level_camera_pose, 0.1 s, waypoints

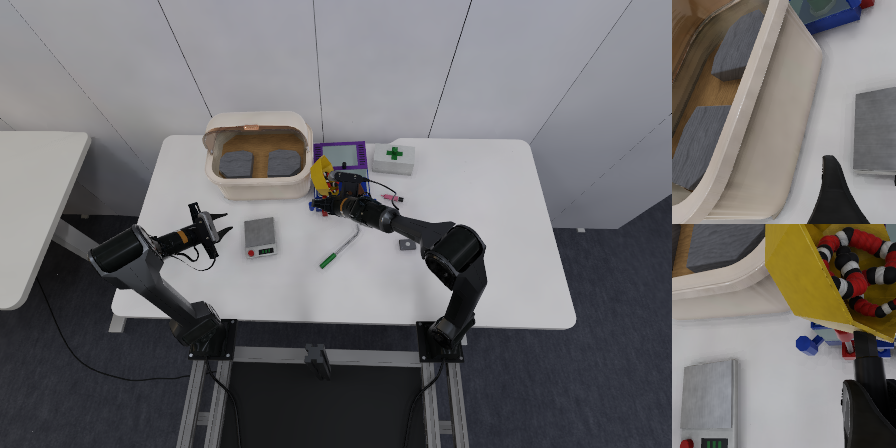R -26 915 535, -37 76 54, 92 38 10, 15. L -344 942 490, 59 49 64, 30 60 -74, 35. Camera 1079, -1 89 45, 100 2 0
R494729384463576554592538510015 L414735372559549564530560426035

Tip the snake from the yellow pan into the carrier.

R493730384457571555587549506000 L414735372559549564530560426036
